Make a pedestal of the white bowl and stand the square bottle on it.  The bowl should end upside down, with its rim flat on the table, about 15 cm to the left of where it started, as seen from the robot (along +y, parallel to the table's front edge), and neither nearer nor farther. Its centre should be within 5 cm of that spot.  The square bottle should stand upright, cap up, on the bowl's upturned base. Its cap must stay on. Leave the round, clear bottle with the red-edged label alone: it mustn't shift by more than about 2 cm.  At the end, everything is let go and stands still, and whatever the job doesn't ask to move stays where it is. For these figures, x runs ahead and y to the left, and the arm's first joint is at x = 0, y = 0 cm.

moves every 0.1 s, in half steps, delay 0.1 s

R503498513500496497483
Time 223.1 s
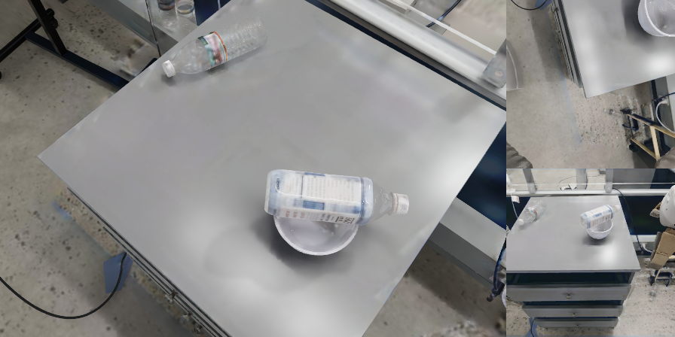C562 R511621240503596529422520441170e446582156

R508496525500490497483
R516490558502478493473
R524486580501472489481
R528486603501464486483
R534486616501458486491
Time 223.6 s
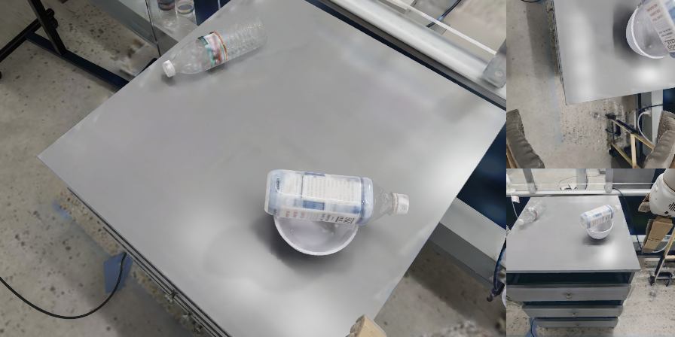C562 R515617252505595531435527429135e453583164

R535496623501458486492
R535504626502458485495
R534512624501458483494
R535518623500460484500e539524615
R530520611498464486500e528524608
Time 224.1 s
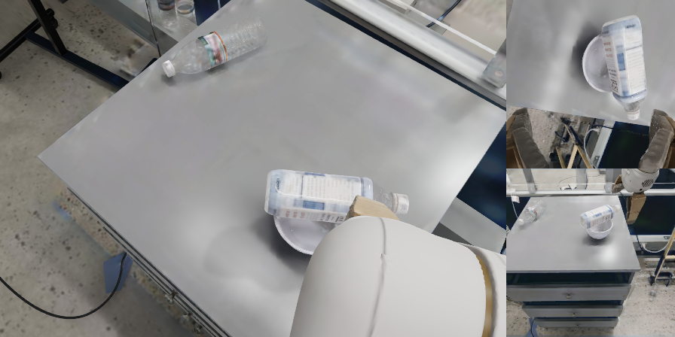C562 R525615283507593535472536411122e467589187

R524516604501468486500
R516512571501478492500
R512512545499486496500
R507506520499494498500
R501506507e495496510
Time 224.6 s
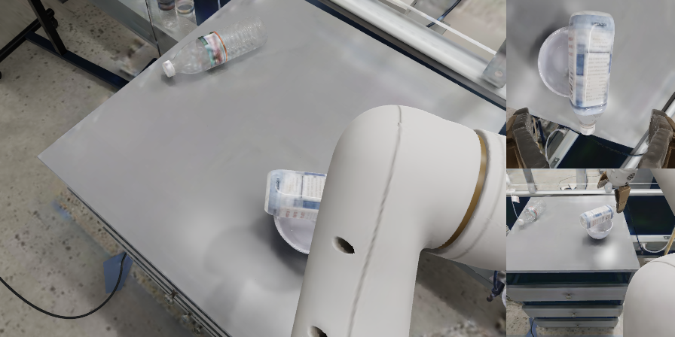C562 R530617301508592537495538408121e473595206

Re493492501
hold
hold
hold
hold
R501510504497500500484
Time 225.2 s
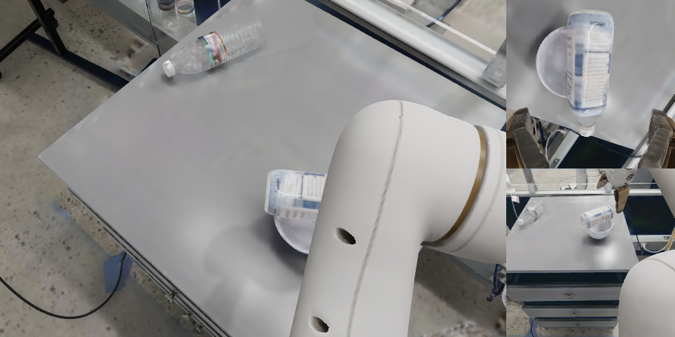C562 R531618301507593537495537407121e472595208

R505520506494500502484
R509540513490502506483
R511554519487504509490
R510568521485506510487e506522556
R507572520485506510491e503522556
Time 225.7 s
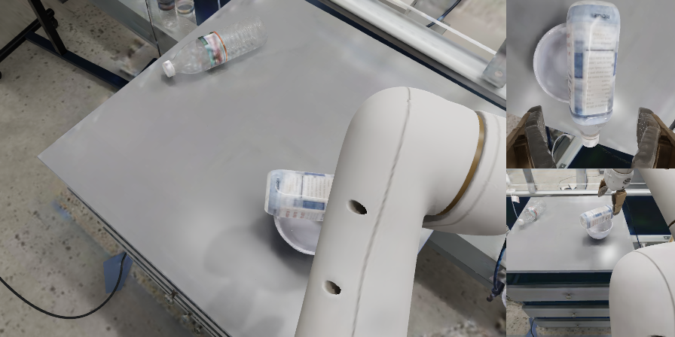C562 R532626304504595530492530405096e474598215

R503560516485504507495
R499552514487504506500
R501536507493504504500
R500524506
R500510503498500501460e492498512
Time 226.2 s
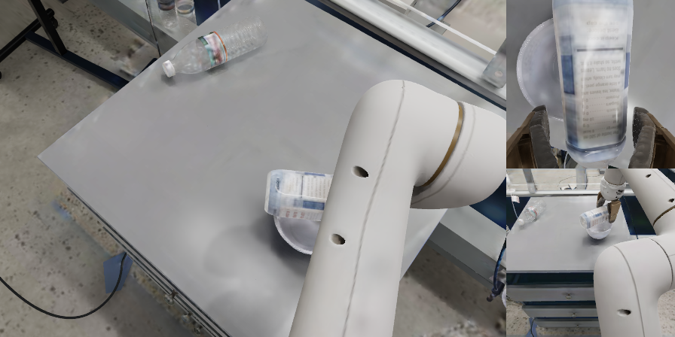C562 R533638307499598521487521403089e475603224

R502502499498500501460e492496512
R501502502497502500460
R498504501498500501460
R498506501500500500460
R500504500500500500460
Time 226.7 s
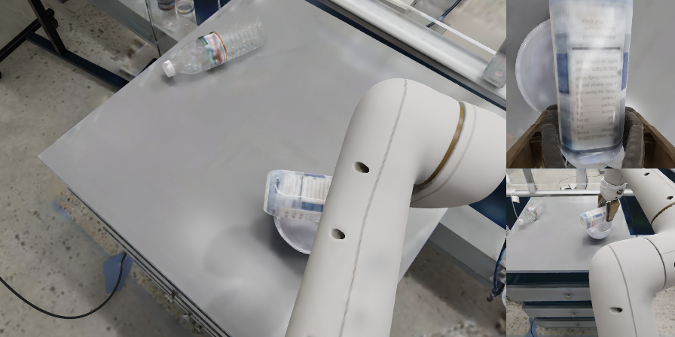C562 R533638307499598520486520403063e474602225

hold
R500504500
R500504500
R500504500
R500504500
R500504500
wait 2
R501492502502498499490
R501478502505494496490
R505460509512486487490
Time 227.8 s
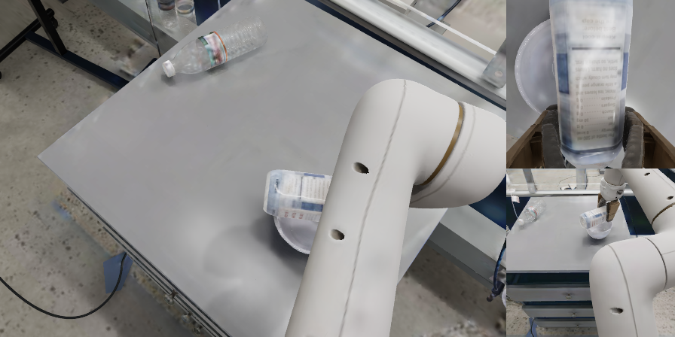C562 R533638308499598521488521403063e474601224

R509444516521480479490
R510440523529474472490e471452443
R513442531534468465490e472452431
R516444531532468461490
R516448534532468461490
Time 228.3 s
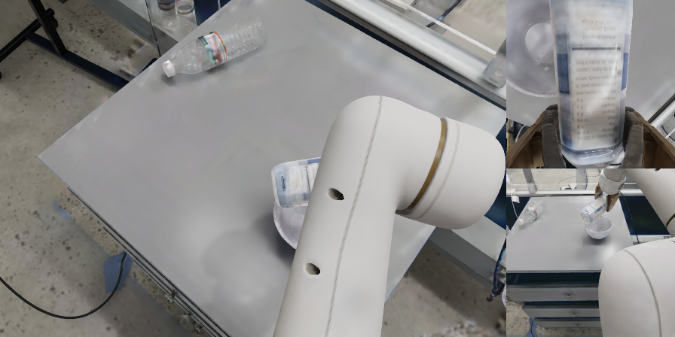C562 R536627315515589544519541411063e470594213

R520450533531470457490
R522450534529474454490
R520452533526476451490
R519456531526476451490
R518466527524480448490
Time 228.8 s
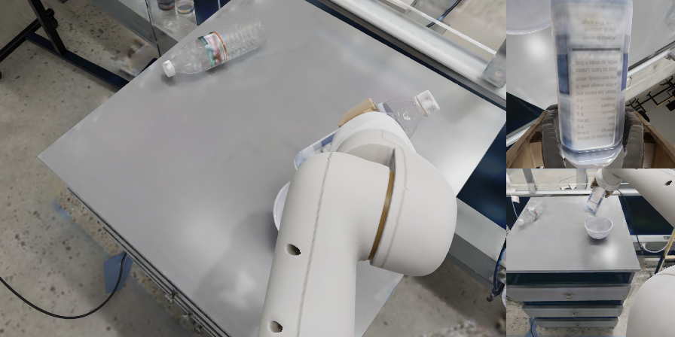C562 R541617326532563571560544434063e467589200

R520478523522484446490
R510498521519484446490
R513512512518492450490
R504512507511494470490
R495512507506494479490
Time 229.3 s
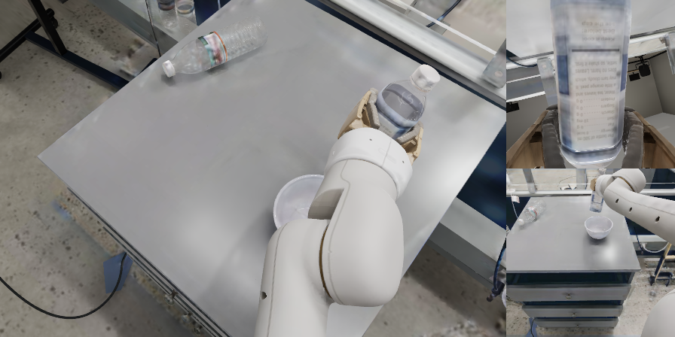C562 R545617332544531584583521449063e465587195

R501514502506498482490
R498512501505496485490e525520481
R501526502506496482490e547540472
R518526493507500481490
R519542489506502482490
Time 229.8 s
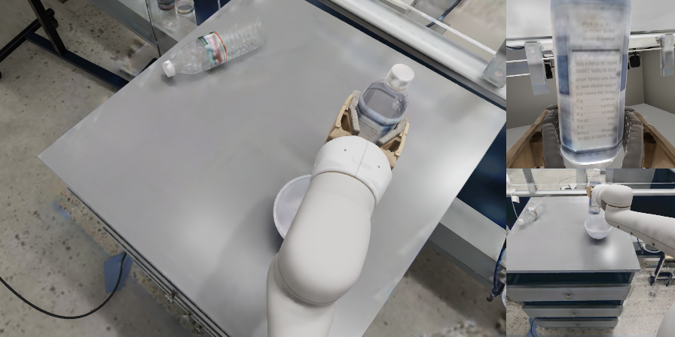C562 R542621335545518588588508454063e470592193

R518550490507502481490
R513544491505500488490
R516534488503502495490
R510510494
R506502498
